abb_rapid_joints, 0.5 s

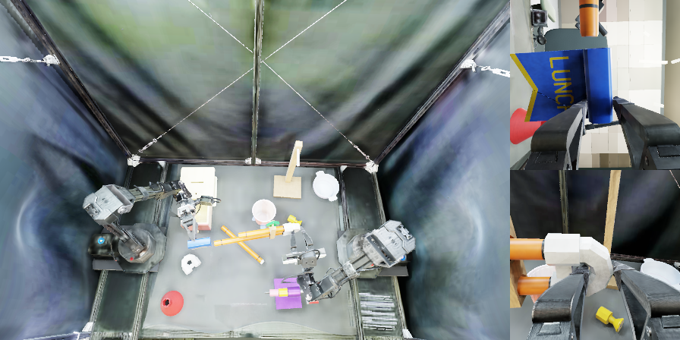R joints 34 8 35 -73 108 131, 35 -165 230, 99 17 0, 17 -98 9, 21. L joints 50 3 48 -70 103 53, -3 213 210, -91 -42 -2, -2 -2 100, 27. Camera -228 11 1225, 45 -1 -89, 2 -100 3
T_ROB_R: MoveAbsJ [34.3,7.9,34.6,-72.6,108.3,131.3], vmax, fine, tool0;
T_ROB_R: g_MoveTo 21.3;
T_ROB_L: MoveAbsJ [49.8,2.8,47.5,-70.4,103.5,53.0], vmax, fine, tool0;
T_ROB_L: g_MoveTo 27.5;

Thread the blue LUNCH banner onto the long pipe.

T_ROB_R: g_MoveTo 0.0;
T_ROB_L: MoveAbsJ [48.9,4.0,48.0,-71.1,103.0,56.1], vmax, fine, tool0;
T_ROB_L: g_MoveTo 0.0;
